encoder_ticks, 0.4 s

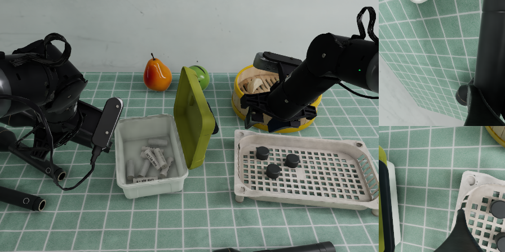R joints 15 120 -97 14 47 6, 486 -128 101, 35 28 -89, 8 -96 -27, 47. L joints -20 103 -76 36 48 63, 436 244 135, 49 29 -82, -86 29 -42, 20. Camera 12 30 522, 74 -3 -67, -2 -100 2
2219,3413,947,2205,2581,2115,47,1825,3221,1184,2455,2595,2764,20

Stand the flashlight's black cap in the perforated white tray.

2218,3404,933,2218,2598,2121,48,2007,3120,1430,2161,2523,2997,0
